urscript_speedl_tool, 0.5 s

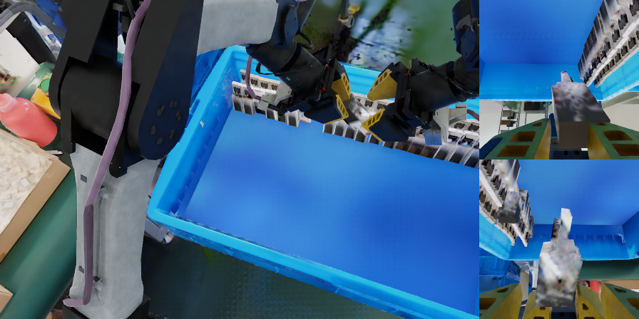R 143 527 344, -68 71 19, -29 -2 -96, 56. L 96 528 356, 66 73 -20, 28 1 96, 25. Camera 745, -13 88 45, 99 14 0

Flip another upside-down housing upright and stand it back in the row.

speedl(in_tool([0.004, -0.004, 0.047, 0.00, 0.00, 0.00]), a=5) # right
rq_move(103) # right
speedl(in_tool([-0.003, 0.000, -0.002, 0.00, -0.01, 0.00]), a=5) # left
rq_move(255) # left
